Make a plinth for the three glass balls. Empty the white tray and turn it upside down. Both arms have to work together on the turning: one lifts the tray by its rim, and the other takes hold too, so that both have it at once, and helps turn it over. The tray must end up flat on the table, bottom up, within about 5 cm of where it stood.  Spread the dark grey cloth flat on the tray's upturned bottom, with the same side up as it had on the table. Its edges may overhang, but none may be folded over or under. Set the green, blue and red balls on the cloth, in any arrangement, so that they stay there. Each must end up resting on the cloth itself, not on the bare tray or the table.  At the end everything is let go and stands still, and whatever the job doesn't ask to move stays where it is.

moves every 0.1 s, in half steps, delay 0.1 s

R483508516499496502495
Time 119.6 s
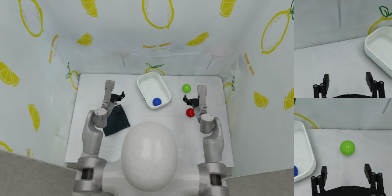C566 R565779379492558581600502509071e582771253 L456779387517557581598500480070e423771265

R466518532501492503495
R445526555502486505489
R434534568499482506491
R430532577502480505486e517492578
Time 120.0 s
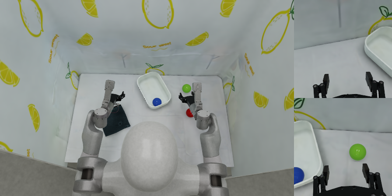C566 R556785386484558580599505516062e583771259 L456779387517557581598500480070e423771265

R429530578502480505490e513490581
R430534577500480504486
R428532580502482505491
R429532578502482505487
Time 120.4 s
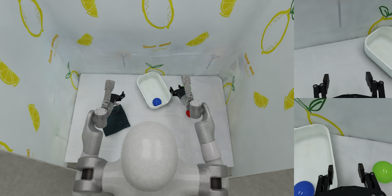C566 R541793401470557577595509530045e583769274 L456779387517557581598500480070e423771265

R428530576501482507491
R443522563502484505490
R454516551503488504494
R477506529
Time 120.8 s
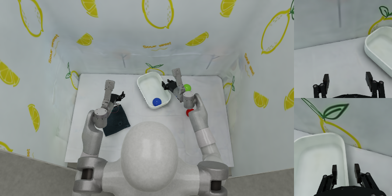C566 R528799414458554573590513542032e580766288 L456779387517557581598500480070e423771265

R490498511
R498498504
hold
hold
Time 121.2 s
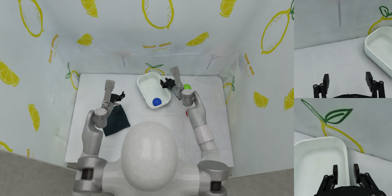C566 R526800417457554572589513543030e578765292 L456779387517557581598500480070e423771265

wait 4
R496510503
R495520506
R494530508498500499495
R493532510498500499495
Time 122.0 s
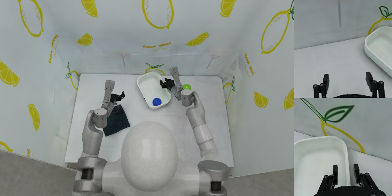C566 R526803418457554572589513543029e577765293 L456779387517557581598500480070e423771265

R493530510500500500493
R493528510500500500495
R495520506499500502495
R496512504
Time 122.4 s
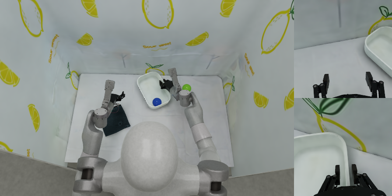C566 R524809420457554572589513543022e575764295 L456779387517557581598500480070e423771265

R499506502500500500479
R499502502498500499480
R500500500500500500490
hold
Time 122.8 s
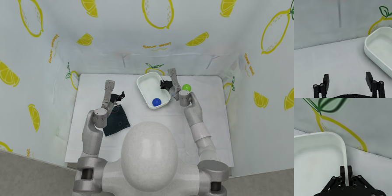C566 R524810420457554572589514543005e575764295 L456779387517557581598500480070e423771265

R500500500500500500495
R500500500500500500495
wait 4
R505500494500510500495
R510500489500518500495
R509502478500524500495
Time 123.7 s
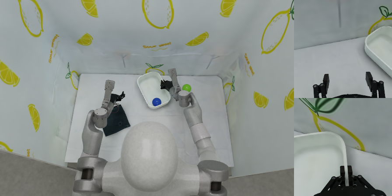C566 R525810420461554574591513539005e574765293 L456779387517557581598500480070e423771265

R508502471499528502495
R504504466499532502495
R504504466501532503495
R501504462500532504495
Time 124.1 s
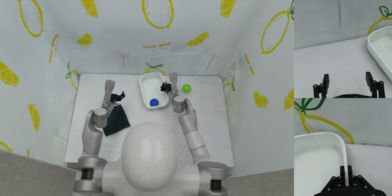C566 R528809415479554581598512518005e568770285 L456779387517557581598500480070e423771265

R504506462498532504495e468514461
R498504463499530502495e474510471
R499502466500530500495
R497504471499524502495
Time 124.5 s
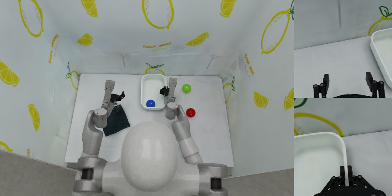C566 R531809408498554584599512494005e561773278 L456779387517557581598500480070e423771265

R492504476499518502495e489502490
R497502487499510502520e504500500
R500502496500502500520
R500500500500500500516
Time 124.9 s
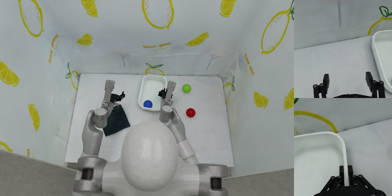C566 R530810405507554584598514483014e558774275 L456779387517557581598500480070e423771265

hold
hold
hold
hold
R500488500500500500512
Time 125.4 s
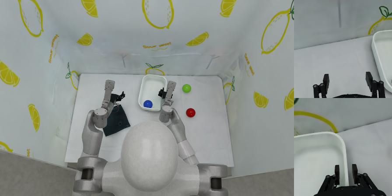C566 R530810405507554584598514483024e558774275 L456779387517557581598500480070e423771265

R500474500500500500512
R502456501500500500530e521498513
R502446501500500500524e527496518
R504446506504500497526
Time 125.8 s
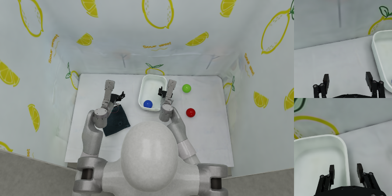C566 R529804404507555583598514483049e559773276 L456779387517557581598500480070e423771265

R502458505503500499515
R500480500500500500508
R502490501e512498508
Re512498508
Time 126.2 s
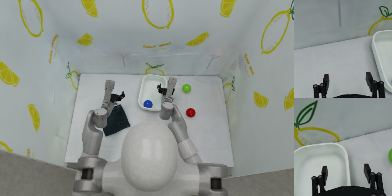C566 R530798404507554584598513483069e561773278 L456779387517557581598500480070e423771265

R503496504
hold
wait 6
R498500499e502500501
R494500499498498504500e506498505
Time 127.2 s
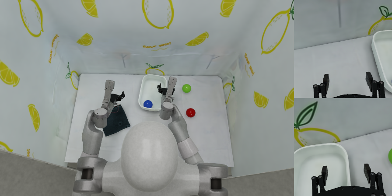C566 R530797404507554584598513483069e562773279 L456779387517557581598500480070e423771265

R485498499495496509500e512496511
R479496496493496510500e516494517
R472494493492494512500e520492522
R467494490488492514500e526490524
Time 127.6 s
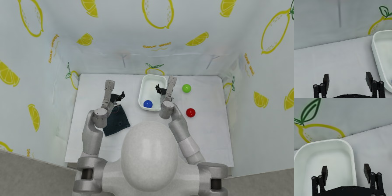C566 R526798403501558581597520485069e565772281 L456779387517557581598500480070e423771265

R464496486487492513500e530486529
R463494481485490512500e531484531
R463496475482490513500e534482531
R464498469480488512500e534480531
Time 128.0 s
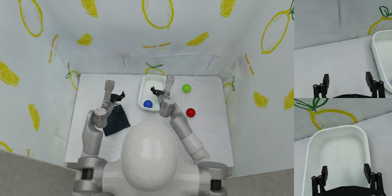C566 R517799399489568573595529488069e570769286 L456779387517557581598500480070e423771265

R467500463478488512500e535480529
R472502459478486509500e533478528
R475500456479486507500e534478526
R481500454479488505500e530478524
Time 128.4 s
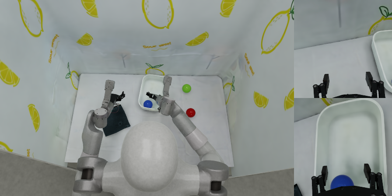C566 R509800389476578558593536491069e577765292 L456779387517557581598500480070e423771265

R484500456480488503500e528480521
R489502461483490503500e522482518
R494500468486492502500e520484514
R497500474489494499500e515488510
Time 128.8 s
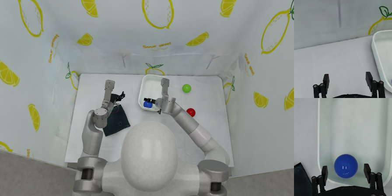C566 R506801380469584544592538492069e582762296 L456779387517557581598500480070e423771265

R500498487496496500500e508492506
R498498495e504498502
hold
hold
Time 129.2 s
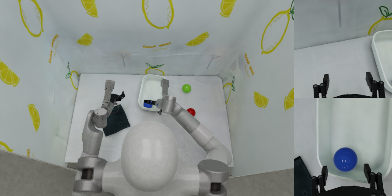C566 R506801377468586540592538493069e583760297 L456779387517557581598500480070e423771265

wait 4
R499504502492502498500
R498508504483502498500
R494514512480504499500
R491520518479504496500e485468551
R486534515486502497500e493468546
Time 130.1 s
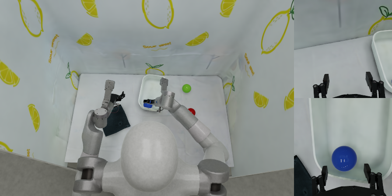C566 R504804377469591529592536487069e580759301 L456779387517557581598500480070e423771265

R491538522495502497500
R488544510
R486540506
R489530504e498490513
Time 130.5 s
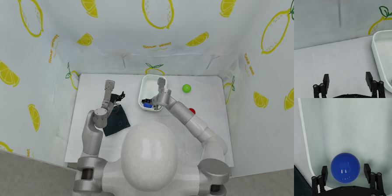C566 R502812380470592525593534484069e578755306 L456779387517557581598500480070e423771265

R493522501e504486513
R504506506502500496475
R504500504501500498475
R503500504500502500484
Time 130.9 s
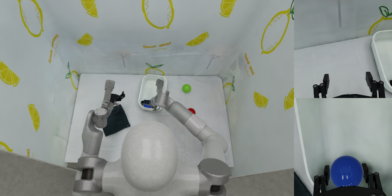C566 R500816380470592524593534485060e578754308 L456779387517557581598500480070e423771265

R501500503500502500486
R501500503500500500486
R501500503500500500486
hold
hold
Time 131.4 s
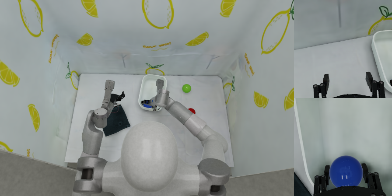C566 R500816380470592524593534484060e578754308 L456779387517557581598500480070e423771265

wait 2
R501484503503500499490
R503470504505500498490
R501446507510498498490
R500434509511498496490
R499428511511496496490e523464525
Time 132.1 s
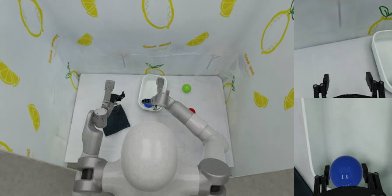C566 R502810381473592528594532486060e579753309 L456779387517557581598500480070e423771265

R496428512513496497490e528456530
R505438516513498496490
R502452510508498497490
R499474502
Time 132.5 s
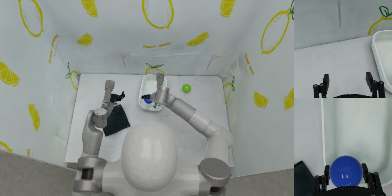C566 R502798382475591534595531489060e583747313 L456779387517557581598500480070e423771265

R496486503e509484509
R497494501e508488506
R501494503
hold
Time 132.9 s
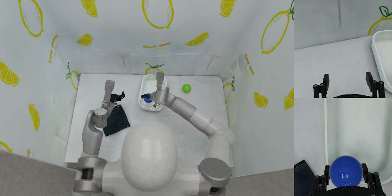C566 R502796383475591534595531490060e583745314 L456779387517557581598500480070e423771265

hold
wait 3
R497500501e501502498
R492498503504498502490e500506496
R486498506508498506490e498514490
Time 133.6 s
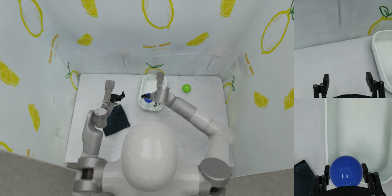C566 R502795383474590535595531490060e583745314 L456779387517557581598500480070e423771265

R479498505510498512490e497522483
R476498503512498513490e496528478
R475496505513498513490e493532474
R470494505515498514490e491536469
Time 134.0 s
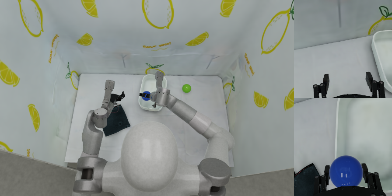C566 R498793386467584543592538495060e583749310 L456779387517557581598500480070e423771265

R470492507518498518490e490540461
R472488506520498519490e491542455
R479486505520500517490e489544450
R485482504523500516490e488544444
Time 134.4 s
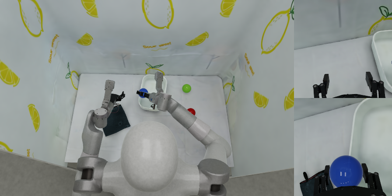C566 R493789389458572555587549503060e582757303 L456779387517557581598500480070e423771265

R492482503523500516490e490544436
R503484499524500514490e488542431
R513486496523502512490e488540427
R522490491523502507490e488536422
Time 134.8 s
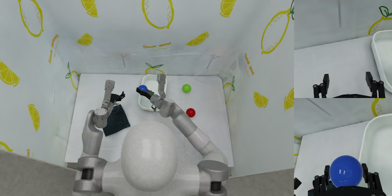C566 R493783392451555568582555514060e580765290 L456779387517557581598500480070e423771265

R530494489525502504490e485532419
R538500483522504500490e485528414
R546508476520504497490e486522412
R551512470517502493490e486518412
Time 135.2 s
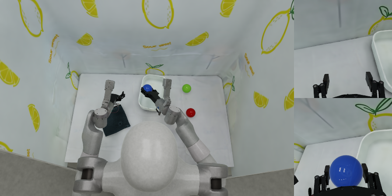C566 R500780391453540578583551524060e577771275 L456779387517557581598500480070e423771265

R557522466514502489490e486512412
R558530460512502486490e486506412
R559538454507500481490e485500414
R558542451505500478490e486496417
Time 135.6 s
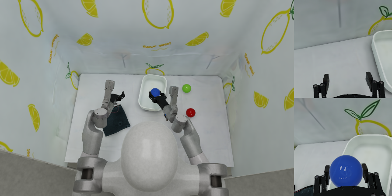C566 R512783385457535583588538529060e575773258 L456779387517557581598500480070e423771265

R560546447503500477490e486492421
R557548444498498477490e487488424
R557552441496498478490e487484428
R554550442496498478490e489482434
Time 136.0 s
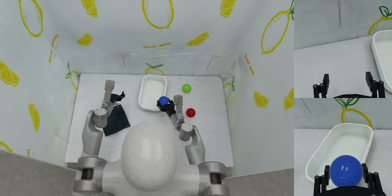C566 R525792375463540583593521532060e572771243 L456779387517557581598500480070e423771265

R549550442493496479490e490482439
R546546445490496479490e490482448
R541540449491498482490e491482455
R534534455492498485490e493482461
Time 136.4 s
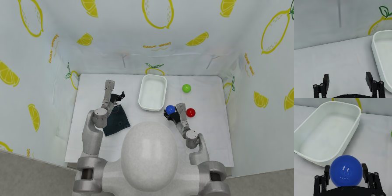C566 R535801365468550580594507534060e571768232 L456779387517557581598500480070e423771265

R526528462493498487490e496486469
R519520471496498491490e496488478
R511510483e496492485
R504504493e499496493
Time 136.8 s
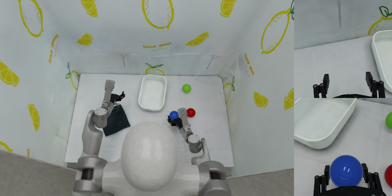C566 R541806358471556578594500535060e570766227 L456779387517557581598500480070e423771265

hold
hold
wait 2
R499508497 L519512512501500498495
R499518497 L538524522500500496495
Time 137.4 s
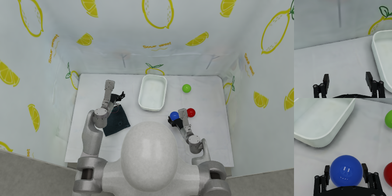C566 R541806358471555578594500535060e570765226 L457779387517557581598500480070e424771265

R499530497498502499490 L564538532499498493486
R496534498 L579544544500498491489
R496530498 L590550548498500490483e544510542
R498524499e511502505 L587552549500498491488e542506546
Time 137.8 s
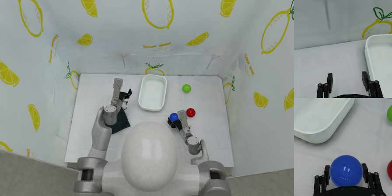C566 R541812357472556578594500534060e569765226 L469787395518556581598495482054e432773270

R499516502e512502506 L588550547500500491483
R499510502 L587552546500500491488
R499502502500498500514 L570540540501498494488
R499500502500500500511 L557532529498500495494
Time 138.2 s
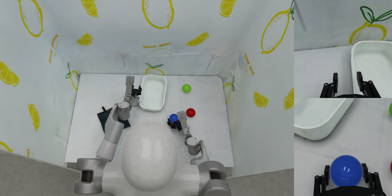C566 R541815357472556578594500534060e570765227 L486797404520554582598489483035e441774279

R499500502500500500509 L530514515e507496521
L511502505e495498511
hold
hold
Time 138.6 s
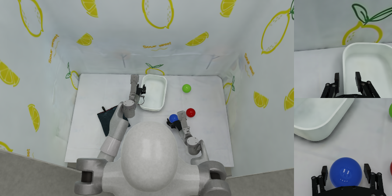C566 R541814358471556578594500535069e571765227 L492800407522554581598486483031e444774283

hold
R502492492 L500512504
R505482487 L501522507
R508470479 L502532510500502500495
R511464474 L503538513502502501495e483496516
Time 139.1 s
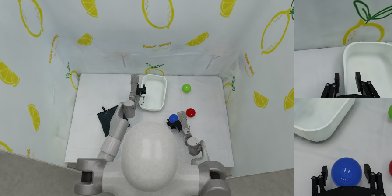C566 R541811356471556578594500535069e571764224 L492804409522554581597486483029e443773284

R513460471 L499536511501500503493e483494516
R513460471 L500532509499500502495
R510468476 L503522508500500500495
R508476479 L504516506
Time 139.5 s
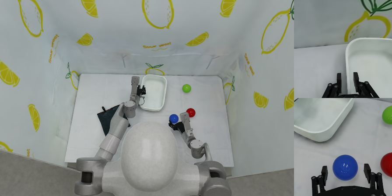C566 R543803351471556578594500535069e572761220 L491810411521554582598487483022e441773286

R506490488 L505506503500502500478
R503498495 L504500500500502500479e493498505
L503498499500500500490
hold
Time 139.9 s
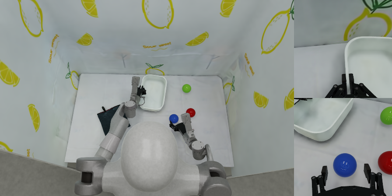C566 R543801349471556578594500535069e573759218 L492811411522554581598487482005e441772287

hold
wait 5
R500498513498498499500 L501484503501504507496
R500498527 L502466505503508517496
R501490547498496499496 L503446508508510529496
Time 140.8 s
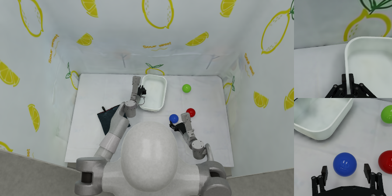C566 R544802350471557577594500535069e573761220 L492809411521555581598491481005e440772288

R497490555498494499500 L504432509511512537496
R498482571499492497493 L511426510512516538496
R498484575497490496495 L512428513514518539496
R499478582499492497493 L512436511514518539496
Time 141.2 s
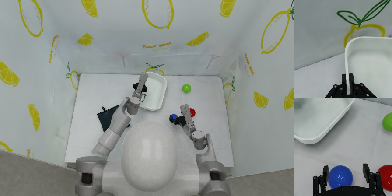C566 R543801361468561573592501539064e576767233 L493797412514554583594519472005e437769294

R499480582499492497495 L516442508517518538496
R499480582499492497494 L520448505517518538496
R500480580499492497500 L521456504517520538496
R498480580499492497493 L521460502519522534496
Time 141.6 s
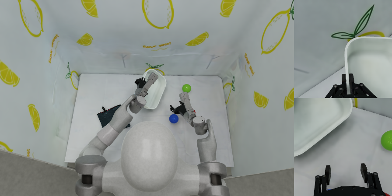C566 R543799375465563569590500545056e580771252 L496787413510548587580548464005e433765301

R500482580499492497495 L520466501520522535496
R498482580497490496493 L521472497520522535496
R497482577497490496495 L522474496521524533496
R492480574497488496493 L521478495522524531496
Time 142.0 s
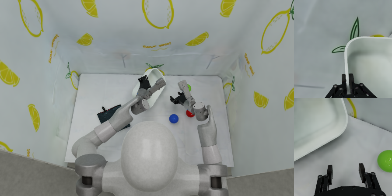C566 R543797392461566564586500551048e584769273 L501780413514537592556574462005e426759308

R483482570494486495495 L519480494523524530496
R476482566492484494492 L519486489524526528496
R470480563495484493494 L518488487527526527496
R472482555495484493491 L514494485525526526496
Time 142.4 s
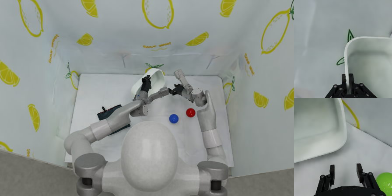C566 R538796402457571556581501559040e585764288 L504777411524525594535588467005e420753311

R469484547494484495494 L513496484524526523496
R476484539496486496495 L506498488520520519496
R478486534496490496500 L504502493517516515496
R487492521497494496500 L501500498510508507496
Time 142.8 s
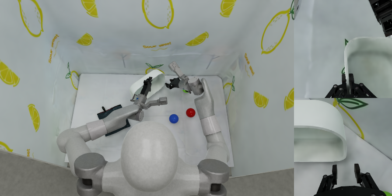C566 R533794410455575548574502567032e584757301 L507776408537515592517596478005e415749312

R493492510 L495500502
hold
hold
hold
